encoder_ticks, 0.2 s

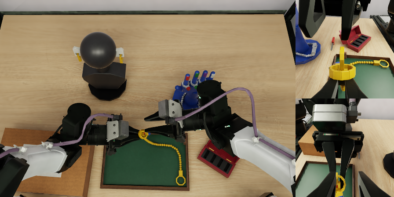R joints 29 85 38 14 -58 -30, 236 -15 170, -1 96 -29, 100 2 4, 27. L joints -29 95 24 47 55 18, 221 16 116, 4 -97 -24, -100 -4 1, 10. Camera 6 -1 871, 40 -1 -92, -1 -100 1
2373,3011,2481,2212,1386,1710,27,1712,3125,2326,2585,2677,2255,10

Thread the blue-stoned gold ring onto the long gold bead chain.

2410,3002,2546,2000,1456,1636,22,1712,3125,2326,2585,2677,2255,0
